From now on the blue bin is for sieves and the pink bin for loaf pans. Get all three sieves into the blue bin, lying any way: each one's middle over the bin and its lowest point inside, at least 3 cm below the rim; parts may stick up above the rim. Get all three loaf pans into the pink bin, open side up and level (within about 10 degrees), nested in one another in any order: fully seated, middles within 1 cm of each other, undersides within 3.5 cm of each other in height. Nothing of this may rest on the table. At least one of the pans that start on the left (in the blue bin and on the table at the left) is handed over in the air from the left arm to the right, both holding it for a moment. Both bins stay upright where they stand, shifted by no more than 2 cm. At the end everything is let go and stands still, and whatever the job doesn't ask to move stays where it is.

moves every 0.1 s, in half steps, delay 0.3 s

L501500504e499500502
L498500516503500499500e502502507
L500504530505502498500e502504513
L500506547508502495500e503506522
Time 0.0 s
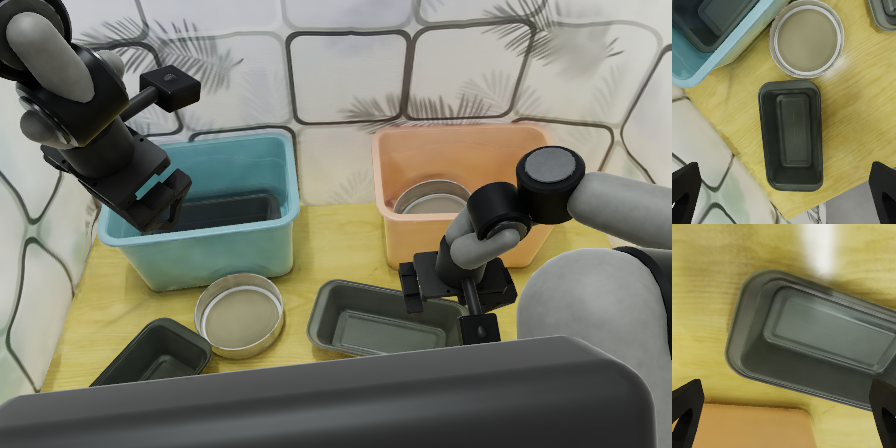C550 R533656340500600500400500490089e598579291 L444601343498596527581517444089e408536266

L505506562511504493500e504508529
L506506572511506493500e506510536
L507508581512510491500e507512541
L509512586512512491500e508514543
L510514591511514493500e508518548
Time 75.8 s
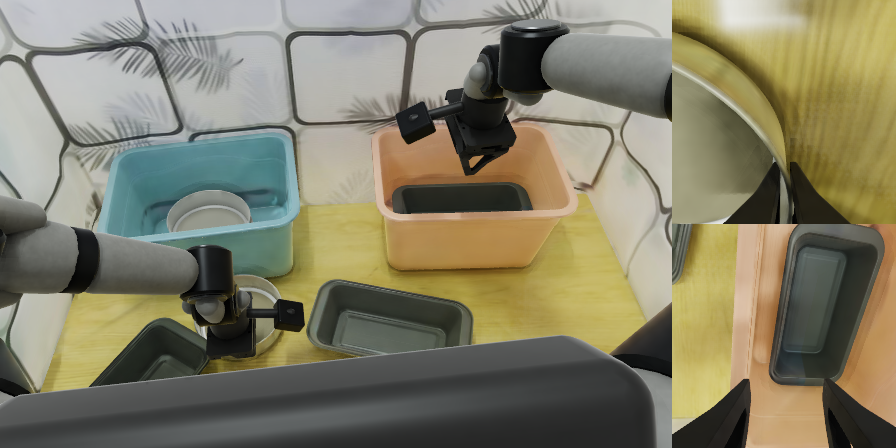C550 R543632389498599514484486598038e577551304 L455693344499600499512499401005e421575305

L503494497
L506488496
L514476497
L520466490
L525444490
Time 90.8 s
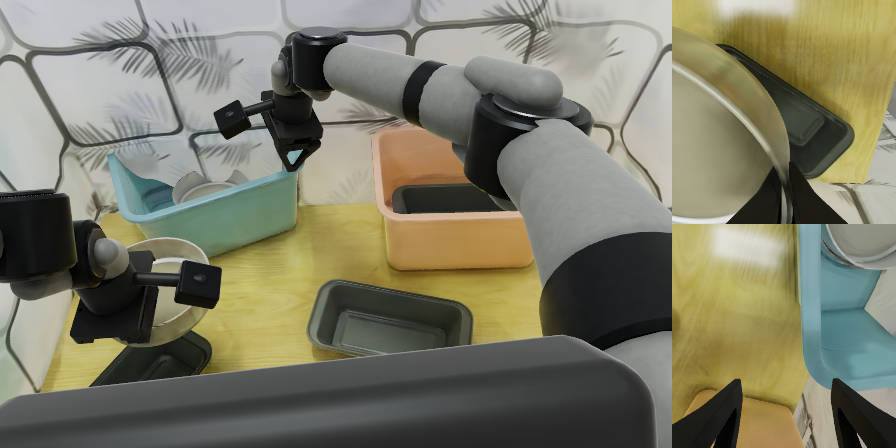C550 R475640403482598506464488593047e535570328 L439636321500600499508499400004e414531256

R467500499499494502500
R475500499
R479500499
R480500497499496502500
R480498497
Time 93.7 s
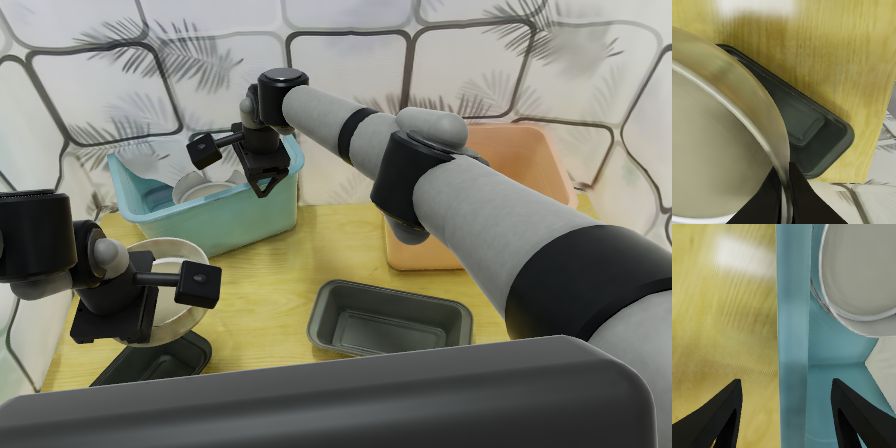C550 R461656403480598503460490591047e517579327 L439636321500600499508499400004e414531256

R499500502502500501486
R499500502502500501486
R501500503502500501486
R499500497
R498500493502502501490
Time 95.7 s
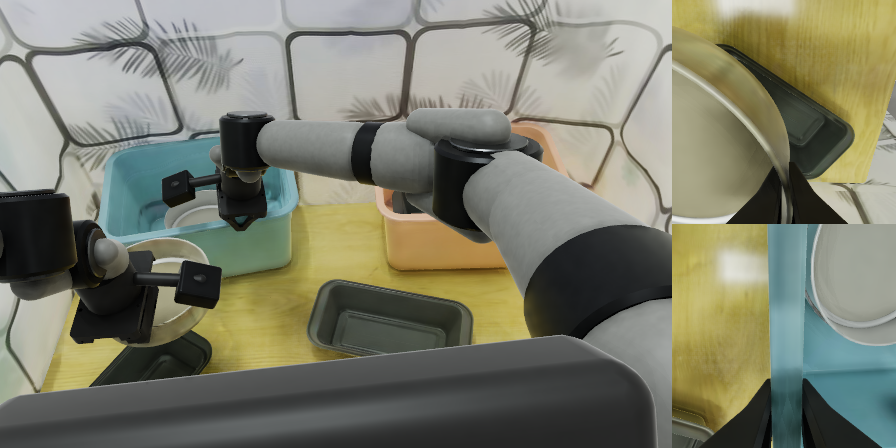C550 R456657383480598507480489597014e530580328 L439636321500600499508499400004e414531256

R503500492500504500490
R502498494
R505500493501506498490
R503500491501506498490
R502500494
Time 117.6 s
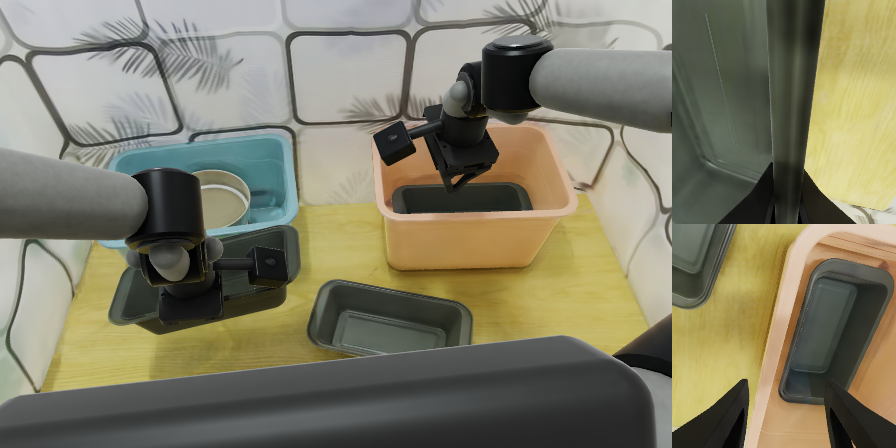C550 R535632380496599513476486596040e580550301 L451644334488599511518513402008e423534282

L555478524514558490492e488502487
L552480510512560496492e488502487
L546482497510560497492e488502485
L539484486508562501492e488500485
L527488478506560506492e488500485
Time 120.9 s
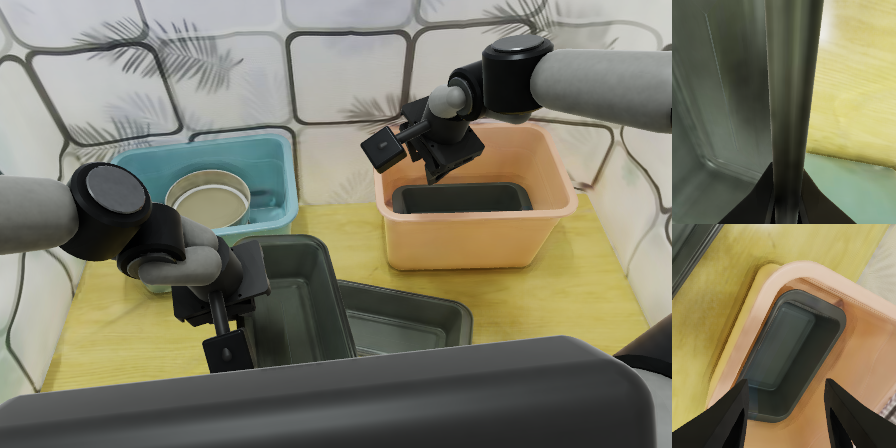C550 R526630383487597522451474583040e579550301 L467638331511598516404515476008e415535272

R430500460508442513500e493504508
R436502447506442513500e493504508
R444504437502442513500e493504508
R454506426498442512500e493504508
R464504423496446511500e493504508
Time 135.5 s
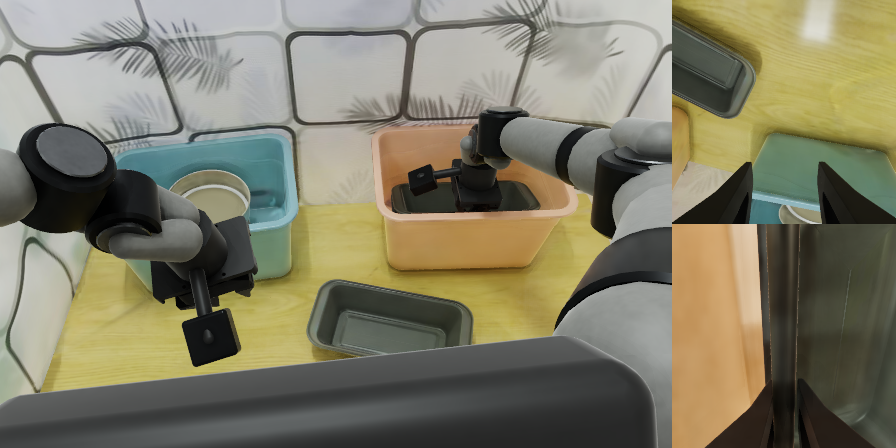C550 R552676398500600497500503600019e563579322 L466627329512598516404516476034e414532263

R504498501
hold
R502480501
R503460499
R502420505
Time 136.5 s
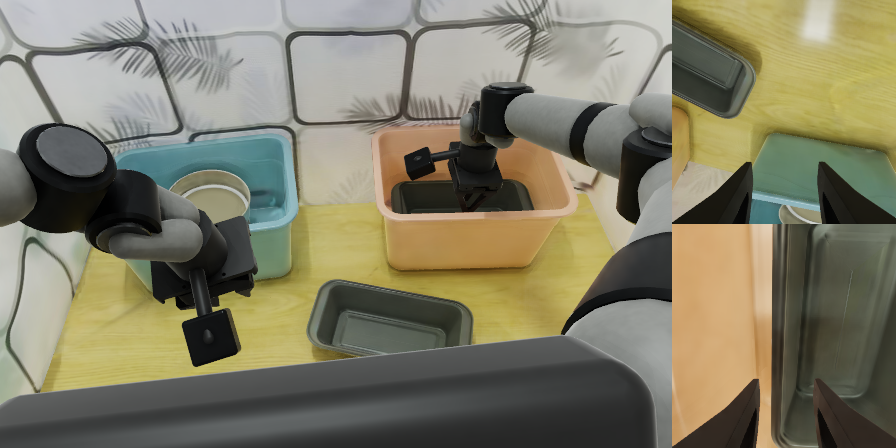C550 R549662398499600497497503600028e566571319 L466627329512598516404516476034e414532263

R474406459523486502509
R478406456525486501506
R489442473517492500500
R504476495506500500500
R512502502
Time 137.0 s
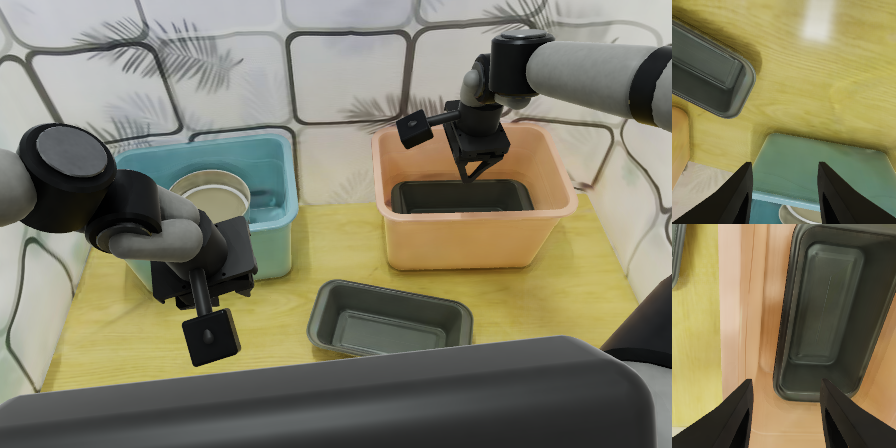C550 R543638391498600508486492599037e573554309 L466627329512598516404516476034e414532263

R507506498
R504504499
R504504499
R503504499
hold
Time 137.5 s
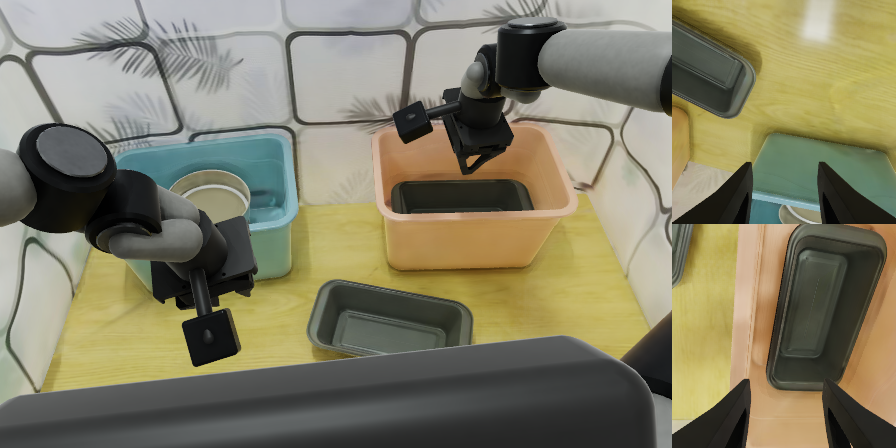C550 R542632389498599514483486598038e575549304 L466627329512598516404516476034e414532263

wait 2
R494502500502502501500e500500500
R475508497502504505500e496502505
R447518494502504511500e490504511
R422528487500506517500e481506517
R402536477500508519500e475508523
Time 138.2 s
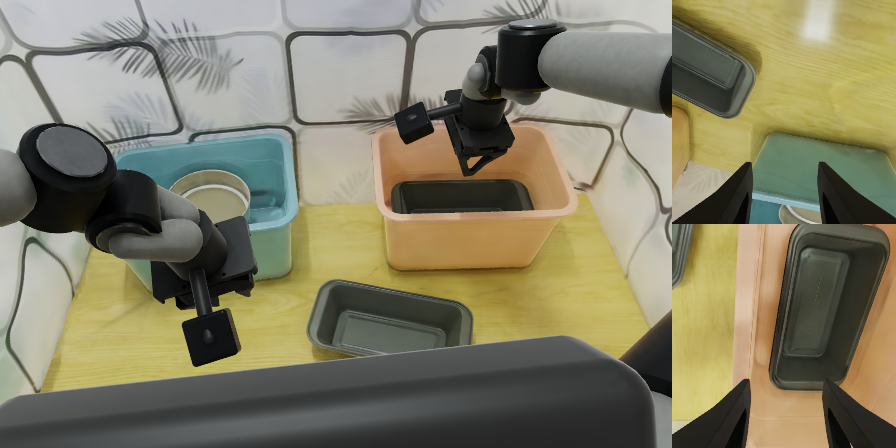C550 R542632389497599514486486598038e575550304 L466627329512598516404516476034e414532263

R394540470500512519500e471508526
R393544459498514516500e467510526
R398546448495516513500e464510528
R406550436493518508500e460510528
R419552424489518500500e458510527
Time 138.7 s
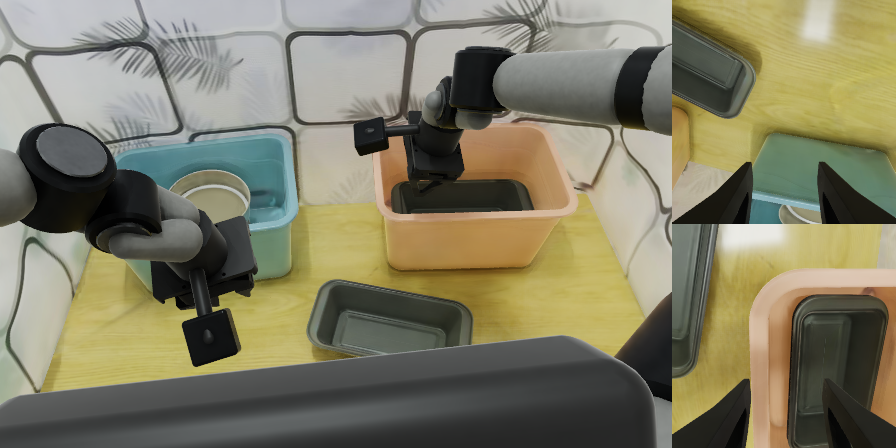C550 R525639385485598515498484599038e572551308 L466627329512598516404516476034e414532263

R433548414489516494500e459510526
R445542410489514490500e460510524
R461540407486510486500e461510520
R474534412486508484500e463508519
R484526420489504483500e467508514
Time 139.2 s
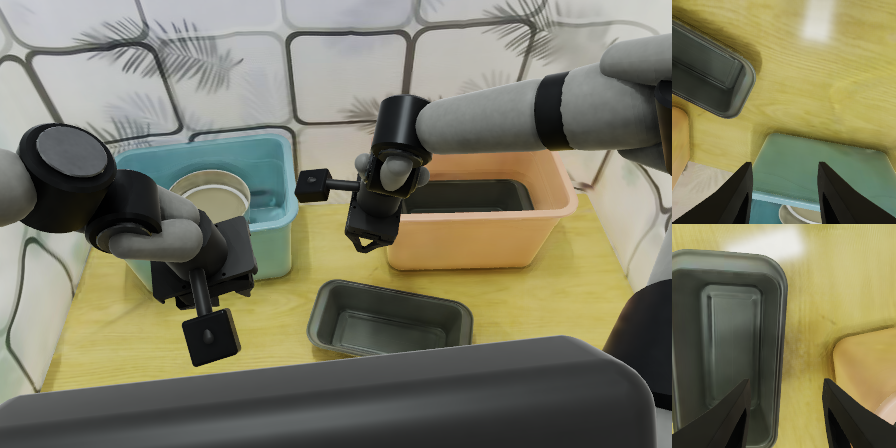C550 R504652367483598511519492598038e562554315 L466627329512598516404516476034e414532263

R490520433493500485500e473506511
R492512450494498487500e478504509
R496506469497498490500e485504505
R496502488e493502502
R498502495
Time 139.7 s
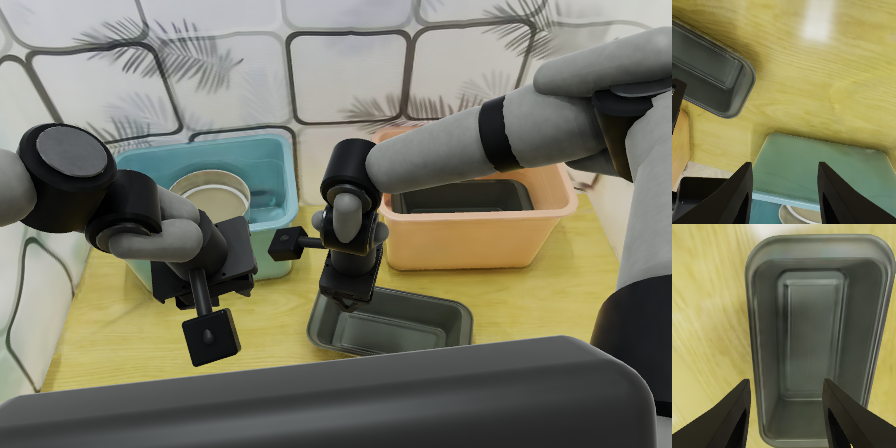C550 R500659347497600501525500597038e555555318 L466627329512598516404516476034e414532263

R497502497
R497502497
R497502497
R497502497
hold
hold
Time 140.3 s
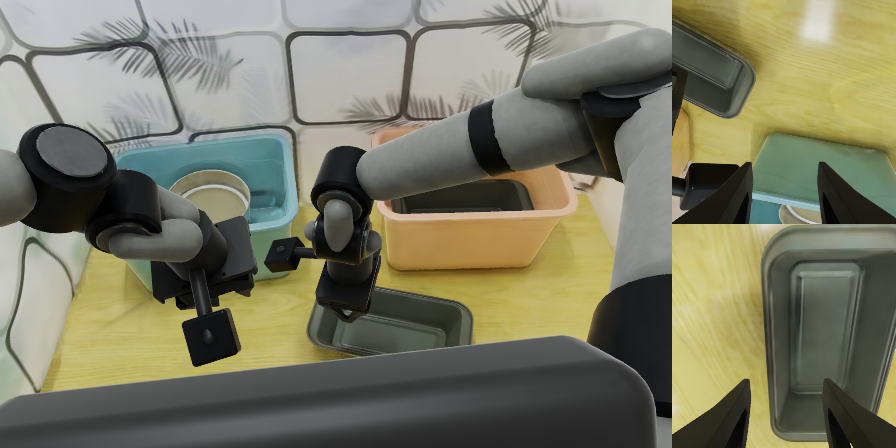C550 R500659345499600500525500597038e553556319 L466627329512598516404516476034e414532263

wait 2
R512526491500500500505
R525552484500500500505
R530568477
R528564482499500502505
R528562487501502503505
R533564486
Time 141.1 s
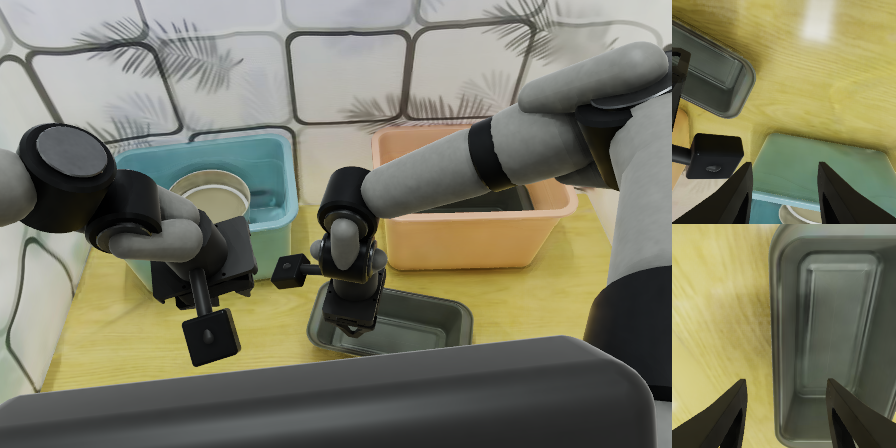C550 R503666341501600500524500597042e554560320 L466627329512598516404516476034e414532263

R526558492
R516550502
R508540507
R505534504
R504528501
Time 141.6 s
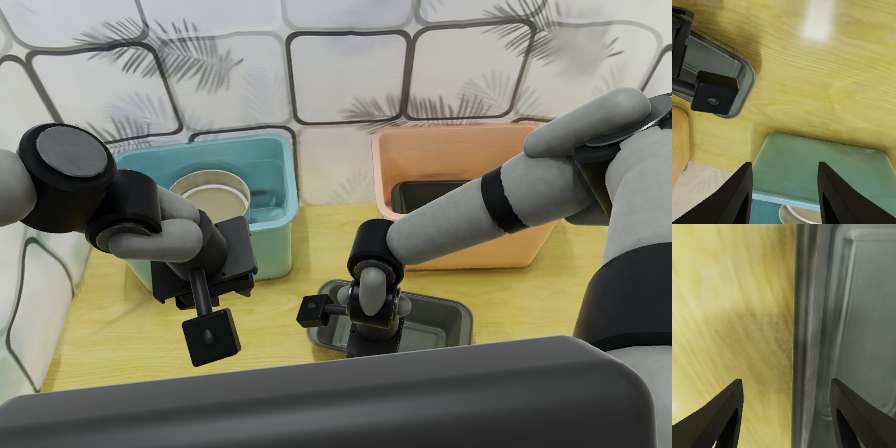C550 R509681336501600499524501597046e557568321 L466627329512598516404516476034e414532263

R505524504
R502514505502500501460
R498506506501500503460
R495500507501498503466
R496500505501500503484
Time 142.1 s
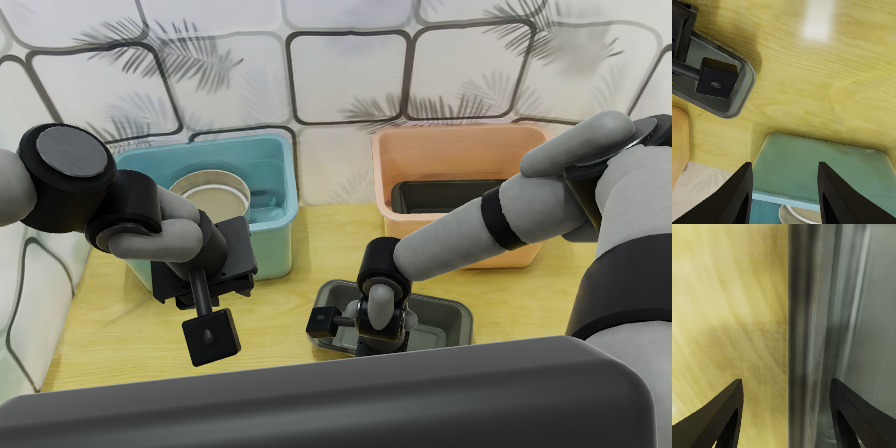C550 R511689337501600499525501597040e557574321 L466627329512598516404516476034e414532263

R497500503501500503484
R497500503501500503484
R497496501
R499490502
R500474500
R503464497
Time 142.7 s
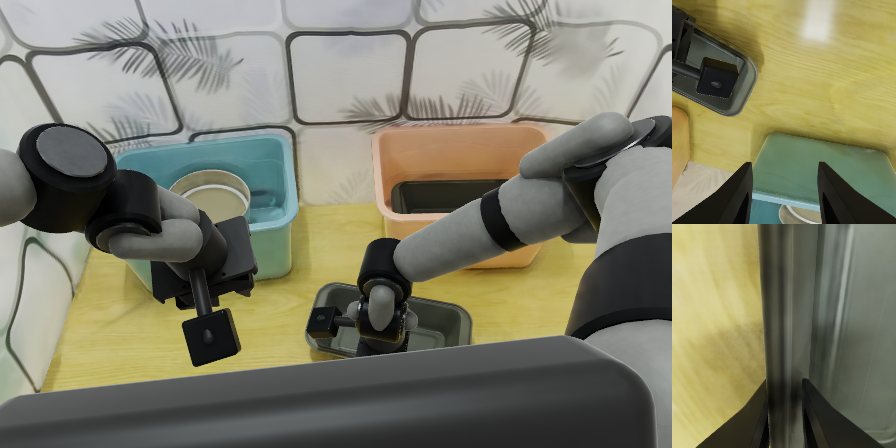C550 R512689337501600500524500597016e557574321 L466627329512598516404516476034e414532263

R509446493497502501487
R515434493498502499489e513436481
R519420490498502499491e517424472
R516408502503502499492
R516402502502502501492
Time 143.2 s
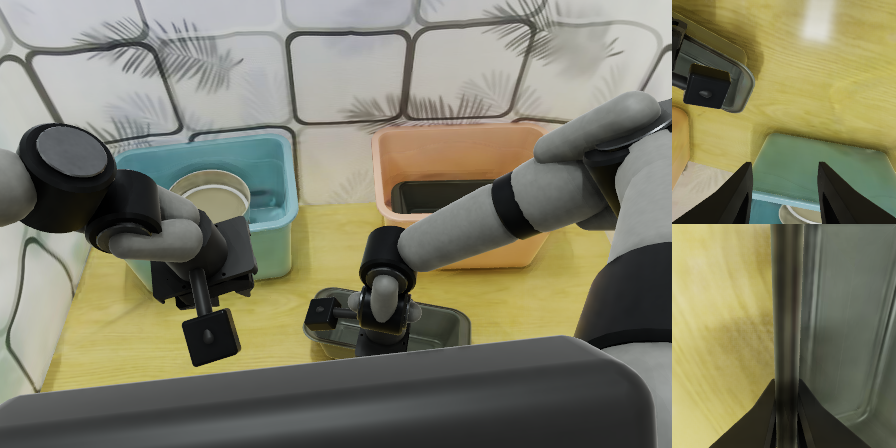C550 R512681336499600500523500597009e559567319 L466627329512598516404516476034e414532263

R516402502
R513402505
R511402506
R510400502
R512400502
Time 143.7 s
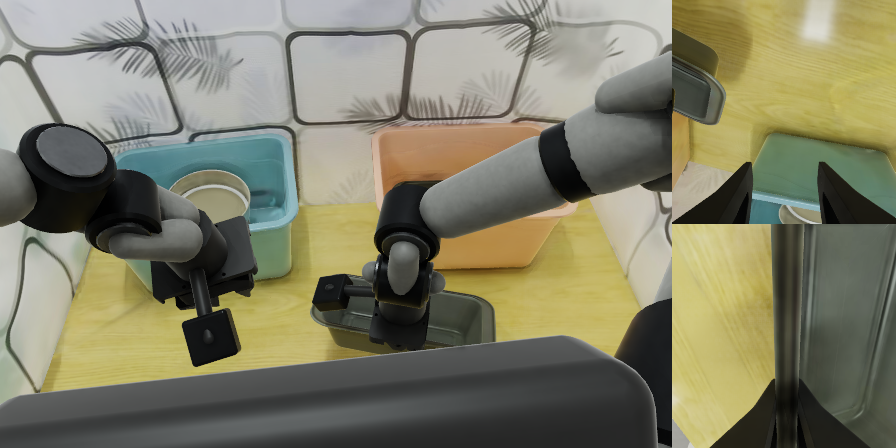C550 R516660332500600499523501597008e564549310 L466627329512598516404516476034e414532263

R505436508
R500472513
R498492506
R498494506
R498494506
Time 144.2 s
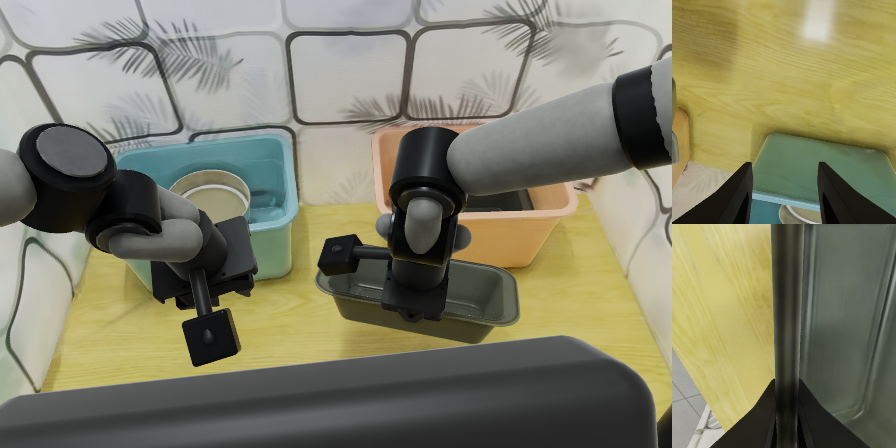C550 R519642331500600499524501597008e568537297 L466627329512598516404516476034e414532263

R498494506
R498494506
R498496506
R501498503
R501498503
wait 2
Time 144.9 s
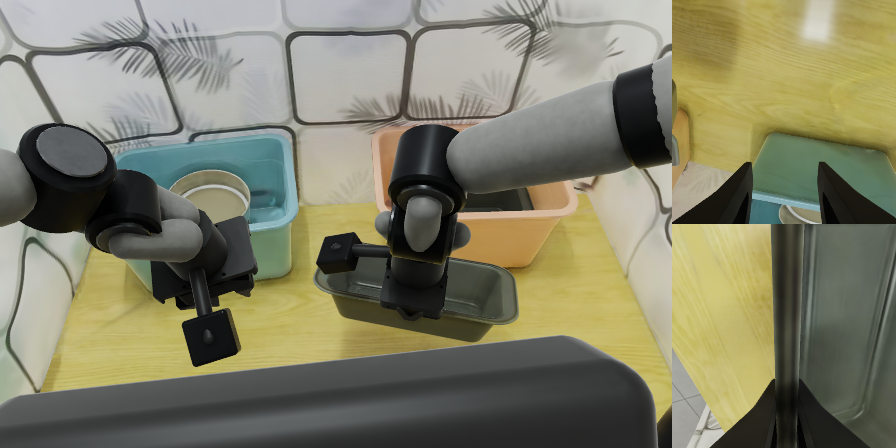C550 R518641331499600500524501597008e568537297 L466627329512598516404516476034e414532263

hold
R511490527503496499492
R525482554504494499492
R530478568509496499492
R528480563508496501492
R524482562506492502492
R528482563506492502492
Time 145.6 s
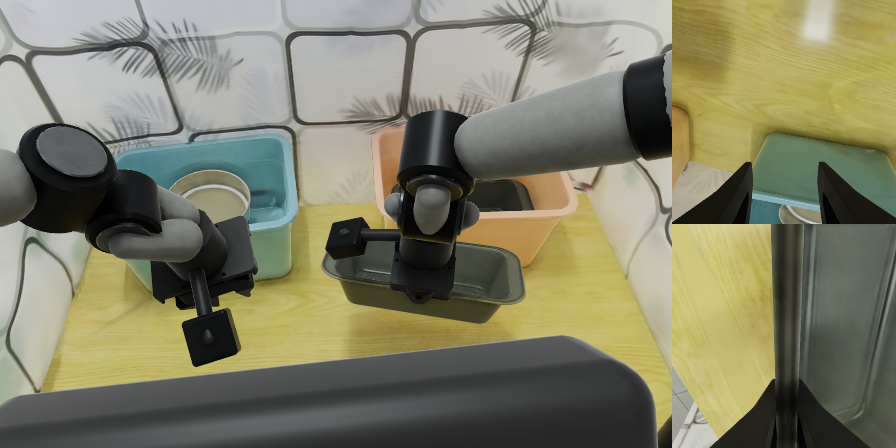C550 R522639338501600501521499598008e569536296 L466627329512598516404516476034e414532263

R531486562506494500492
R529490560506494500492
R529492560504494499492
R530500558504492499492
R531508560504492499492
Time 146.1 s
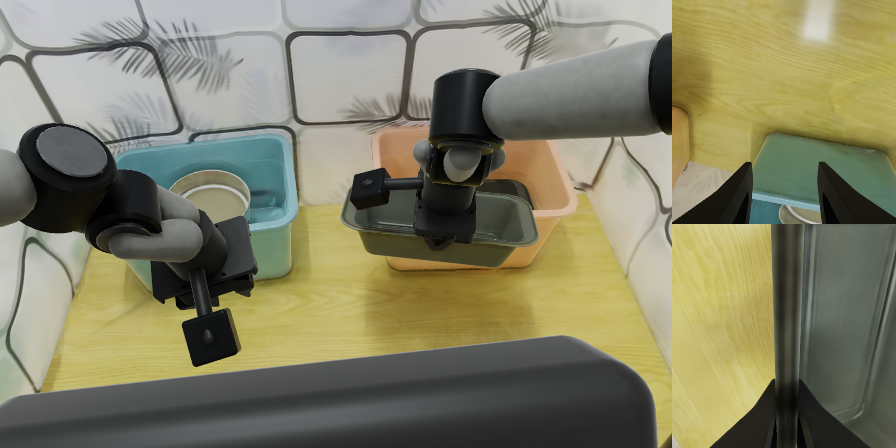C550 R529634354500600508516492598008e569535294 L466627329512598516404516476034e414532263

R529512555503492499492
R529512555503492499492
R526512558504490501492
R526510558504490501492
R525508560504492499492
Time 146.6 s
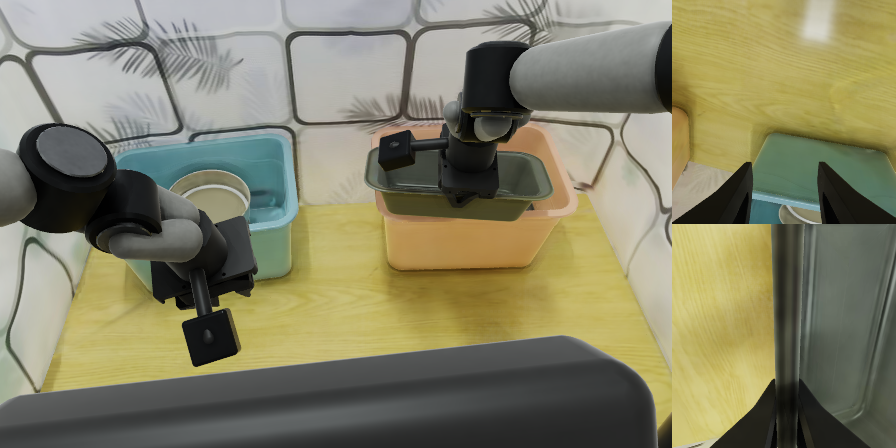C550 R538632371501599513511487599008e569537297 L466627329512598516404516476034e414532263

R520508563504490499492
R518508562504490501492
R517520557499492502492
R520534556496492501492
R509532539496492501492
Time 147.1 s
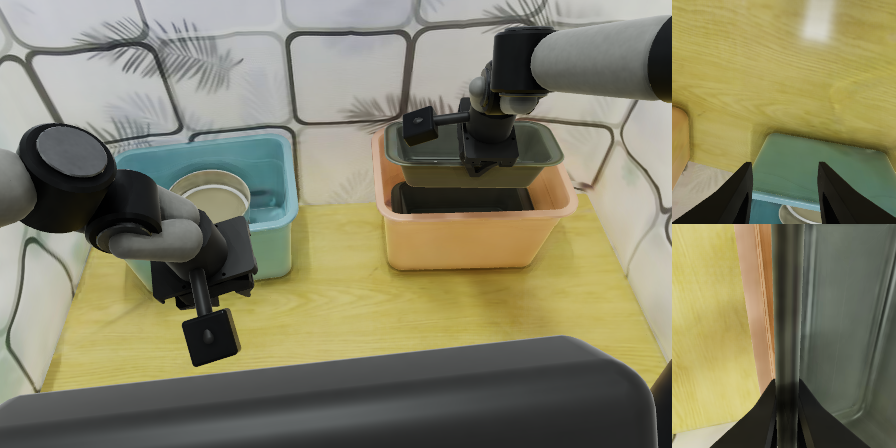C550 R546633386501598518505482598008e568542303 L466627329512598516404516476034e414532263

R498552518489494500492
R491566514485496501492
R489564513485496501492
R487572502484496503492
R487576500485498501492
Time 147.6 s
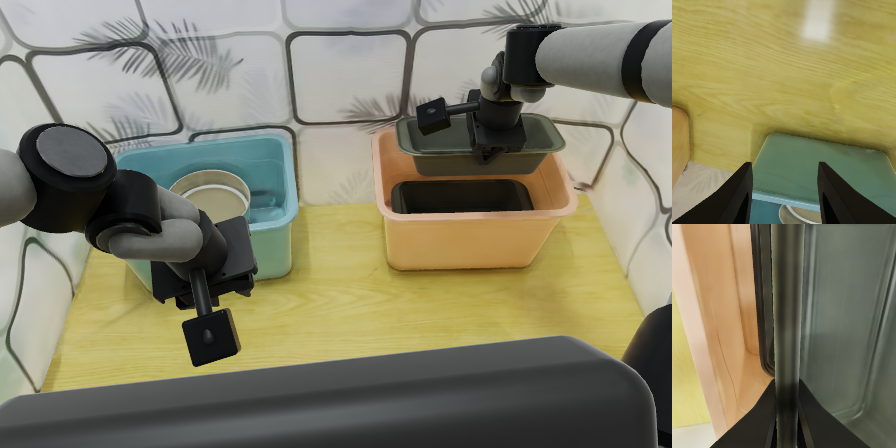C550 R552640397501599514502486599008e564550311 L466627329512598516404516476034e414532263

R489576500485498501492
R485574495487496502492
R486570491490496503492
R488546491495496502492
R489538494496496501492
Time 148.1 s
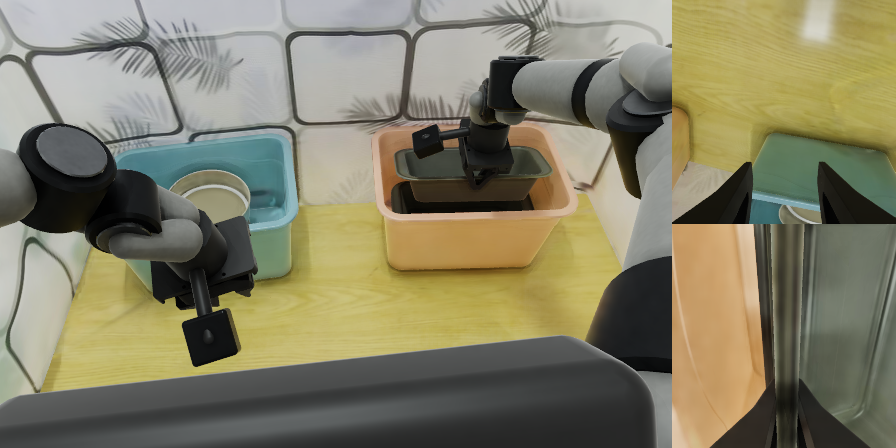C550 R552656399501600502502498600008e559562319 L466627329512598516404516476034e414532263

R491534497
R489538496495498502492
R488534493495496502492
R491522497
R491516497
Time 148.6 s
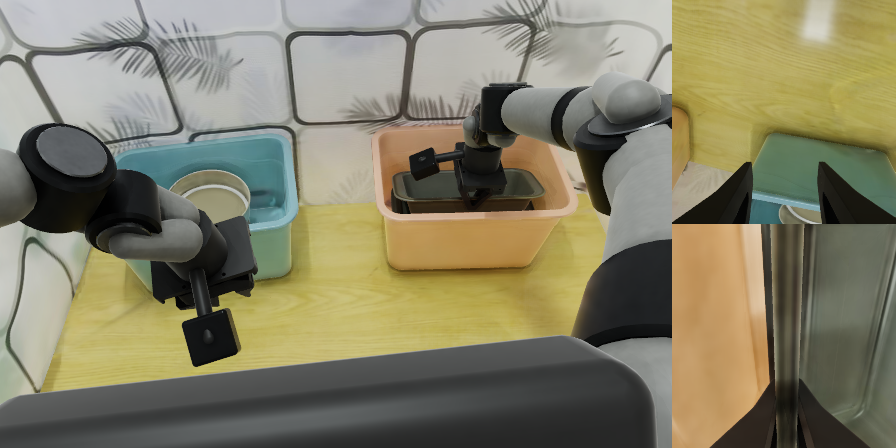C550 R552667398501600498502502600008e556569322 L466627329512598516404516476034e414532263

R491516497
R491518497
R489520494
R490524492
R490526492
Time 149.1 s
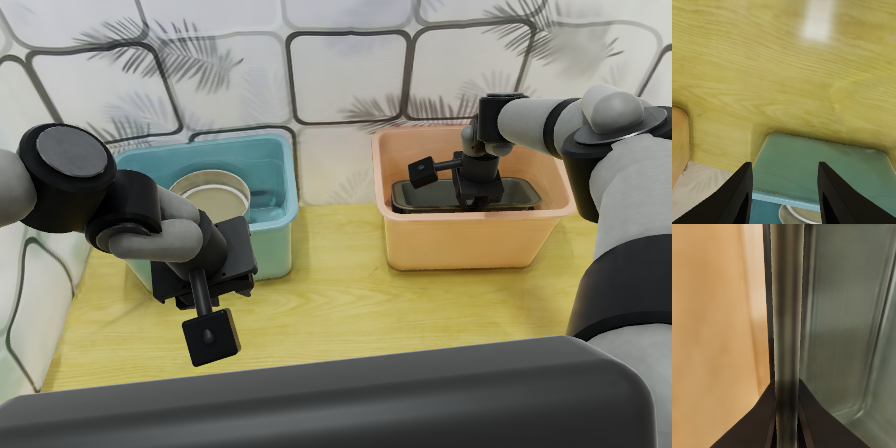C550 R552670397501600496501504600008e555572323 L466627329512598516404516476034e414532263

R488528491
R487528489
R487526489
R488524487
R488524487
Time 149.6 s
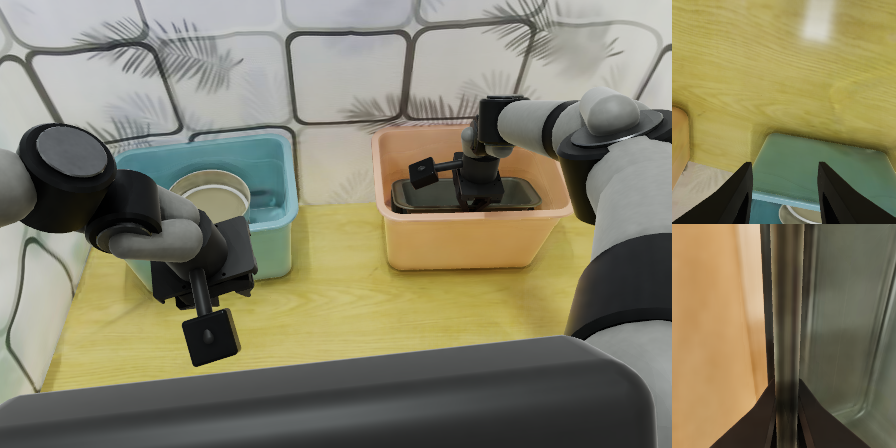C550 R552671398501600497502503600008e555573323 L466627329512598516404516476034e414532263

R488524487
R487522489
R487522489
R488522487
R488524487
R487522489
R490522488497498501522
R488524487497496501522
R487520489497496501518
R492506497
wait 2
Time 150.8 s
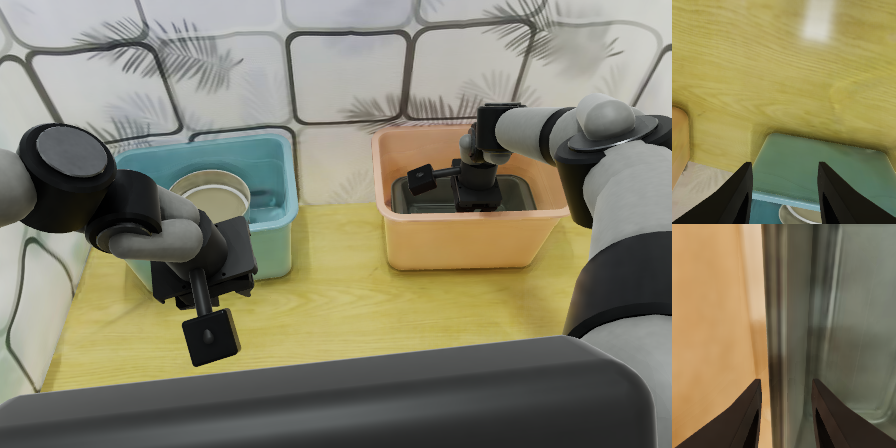C550 R551674396500600496501504600027e555574323 L466627329512598516404516476034e414532263

hold
R502478501
R500458500
R502422507
R512400509
R511392504503504499500
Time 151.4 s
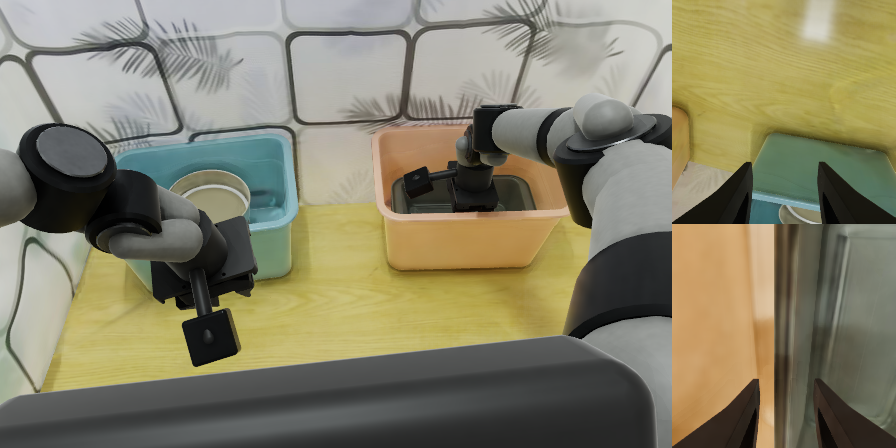C550 R549673396500600496499504600028e555572323 L466627329512598516404516476034e414532263

R505396498504500499500
R493404478510494502506
R487408465516490502506
R483410460521486501509
R483408460523486500506
